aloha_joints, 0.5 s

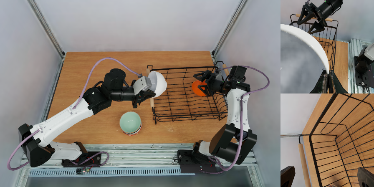R joints -23 76 66 -48 -51 29, 332 -306 235, 61 57 -54, -28 -48 -83, 77. L joints -49 75 71 -18 30 6, 197 -59 339, 14 -94 -32, -98 -18 9, 3. Camera -151 2 941, 51 -1 -86, -1 -100 1
[-0.863, 1.304, 1.247, -0.313, 0.516, 0.100, 0.04, -0.403, 1.324, 1.150, -0.840, -0.884, 0.510, 0.83]

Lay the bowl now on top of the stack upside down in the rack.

[-0.685, 1.697, 1.179, 0.732, 1.108, -0.459, 0.00, -0.374, 0.943, 0.826, -0.298, -1.276, 1.094, 0.85]
